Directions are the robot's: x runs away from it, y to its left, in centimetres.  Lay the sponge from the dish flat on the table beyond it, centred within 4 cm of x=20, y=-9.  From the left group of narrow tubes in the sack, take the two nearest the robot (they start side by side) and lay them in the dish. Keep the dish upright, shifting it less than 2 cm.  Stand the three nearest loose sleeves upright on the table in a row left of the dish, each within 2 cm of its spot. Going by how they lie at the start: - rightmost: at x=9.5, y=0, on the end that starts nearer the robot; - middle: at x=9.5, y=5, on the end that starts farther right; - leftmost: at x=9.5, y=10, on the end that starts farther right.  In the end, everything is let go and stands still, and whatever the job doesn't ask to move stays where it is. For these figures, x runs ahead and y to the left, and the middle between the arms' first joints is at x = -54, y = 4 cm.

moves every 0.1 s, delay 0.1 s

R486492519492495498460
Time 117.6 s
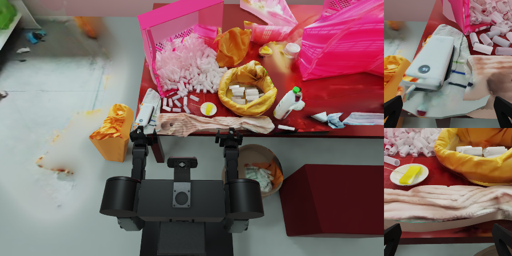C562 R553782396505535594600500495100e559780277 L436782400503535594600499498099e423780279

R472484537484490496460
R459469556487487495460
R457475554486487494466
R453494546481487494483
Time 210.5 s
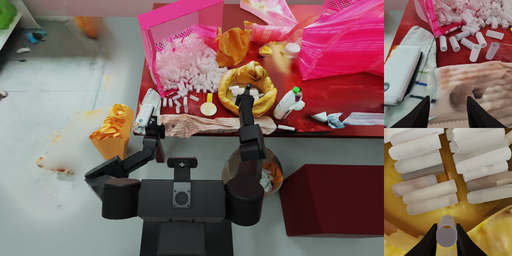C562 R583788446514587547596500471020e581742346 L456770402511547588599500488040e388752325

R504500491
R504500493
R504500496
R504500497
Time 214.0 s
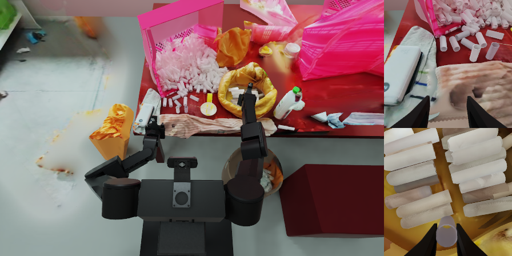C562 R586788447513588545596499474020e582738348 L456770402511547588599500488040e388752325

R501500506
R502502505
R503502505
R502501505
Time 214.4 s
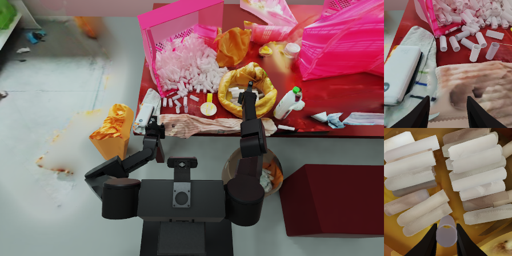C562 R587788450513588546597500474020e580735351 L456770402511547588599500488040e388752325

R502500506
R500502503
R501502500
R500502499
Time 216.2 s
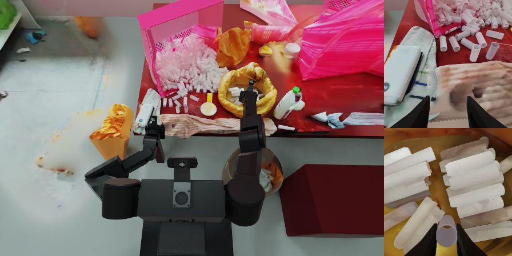C562 R589789455513586550597500474020e578730355 L456770402511547588599500488040e388752325

hold
hold
R499498501
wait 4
R503497498
R507495497
R507488497
R508486495
R499488495499501500490
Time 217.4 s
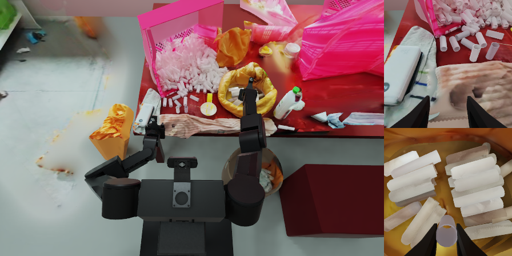C562 R588784455512586550597500475020e579730355 L456770402511547588599500488040e388752325

R487492495
R474496497497499501490
R466500497495498501490
R462503499497498500490
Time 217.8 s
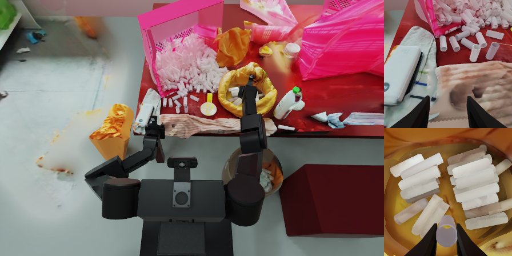C562 R584779454512588546596501473020e579731354 L456770402511547588599500488040e388752325

R468501501
R479501500
R486505498
R488507498
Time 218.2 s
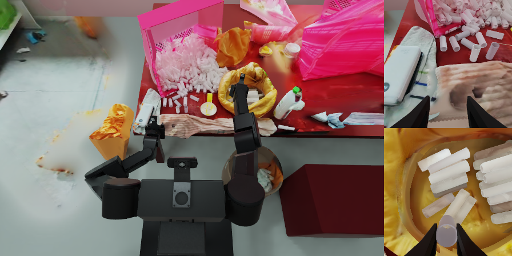C562 R572778456511588546597501474020e573732356 L456770402511547588599500488040e388752325

R487508497
R489508497
R492508497
R496511497
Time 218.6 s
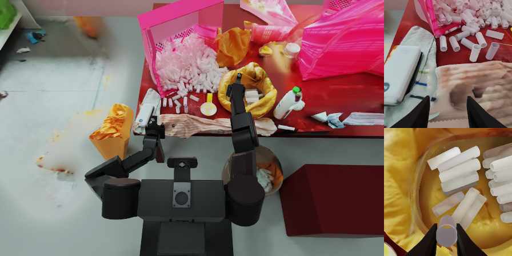C562 R568778456511588546597501474020e571732357 L456770402511547588599500488040e388752325

R497513496
R498516495
R500516495
R502517493496501499490
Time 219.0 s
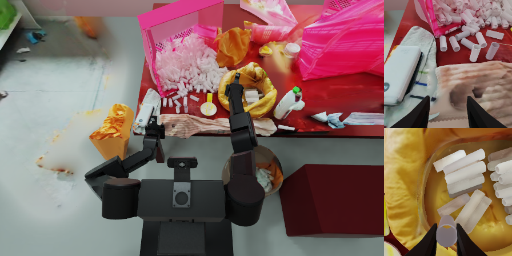C562 R566778457511587548597502475020e570732357 L456770402511547588599500488040e388752325

R503514493496501499490
R503511495
R503509495
R503509495
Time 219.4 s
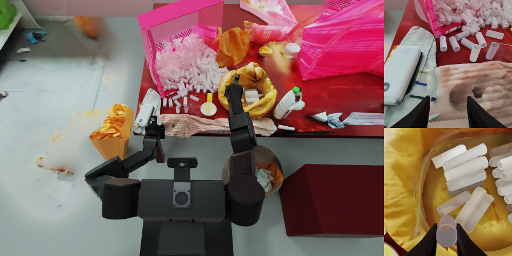C562 R566781457511588546597501474020e569732358 L456770402511547588599500488040e388752325

R502506497
R502506497
R502505497
R501504498
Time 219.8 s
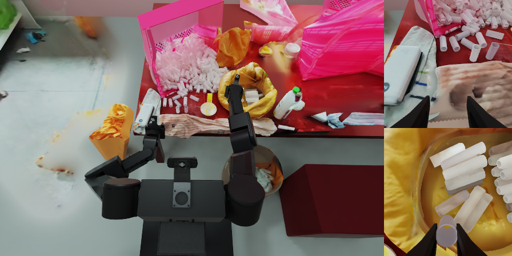C562 R566781456512588545597500474020e569732357 L456770402511547588599500488040e388752325

R500504498
R501502499
R500501499
hold
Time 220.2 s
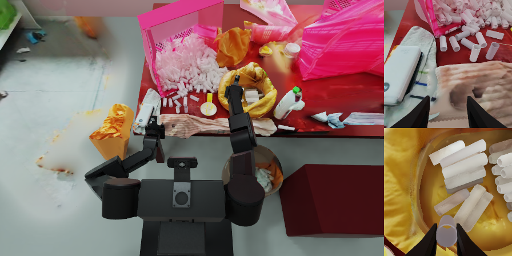C562 R566782456512589545597500474020e569733357 L456770402511547588599500488040e388752325

hold
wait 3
R498501500
R496505499
R496508498
